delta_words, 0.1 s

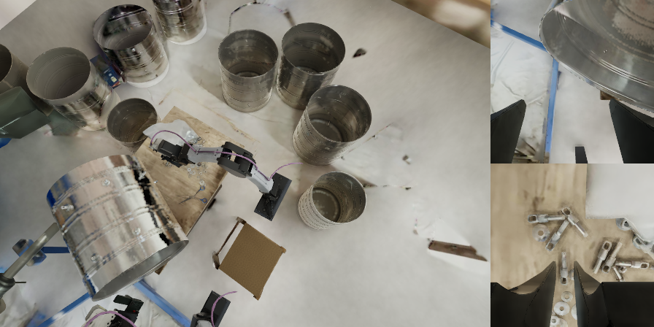R -344 1282 425, -53 81 25, 43 0 90, 18. L -425 1020 -188, -72 56 41, 49 0 87, 87. Camera 1324, 0 95 30, 100 0 0

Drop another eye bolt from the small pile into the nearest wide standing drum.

R right 1 down 11 near 1 tipright 1 close 1 L tipaway 0
